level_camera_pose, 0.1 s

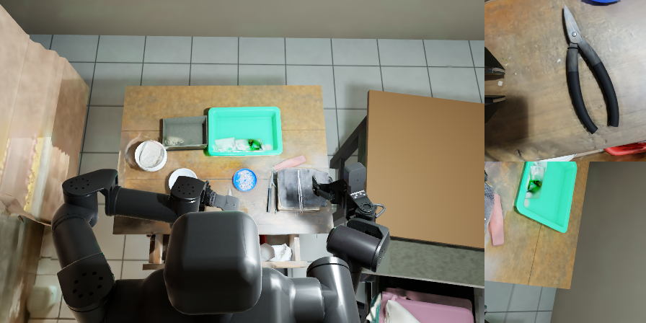R 274 1055 300, -25 59 77, 96 3 28, 107. L -124 1231 227, 0 100 0, -25 0 -97, 21. Camera 1259, 1 95 30, 100 -1 0
R569764325475559577596503528107 L469808307500600500475500403021

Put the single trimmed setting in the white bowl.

L469810307500600500475500403015
